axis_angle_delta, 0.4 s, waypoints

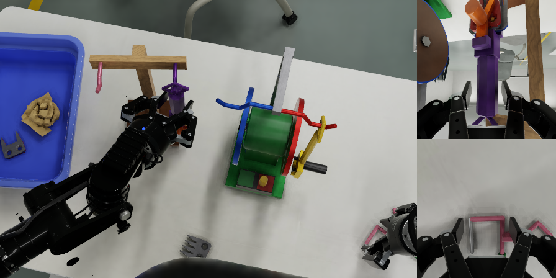R 331 -258 16, 10 17 -98, 91 -42 2, 68. L 444 187 199, 86 -15 -49, 17 98 0, 48. Camera 78 32 1034, 35 9 -93, 25 -97 0

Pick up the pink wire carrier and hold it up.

right position: -0.1 0.1 -0.6; rotation: -0.95 0.27 0.19 0.4; gripper: 6.9
left position: -0.1 0.0 -0.1; rotation: 0.36 0.89 -0.27 0.7; gripper: 4.8
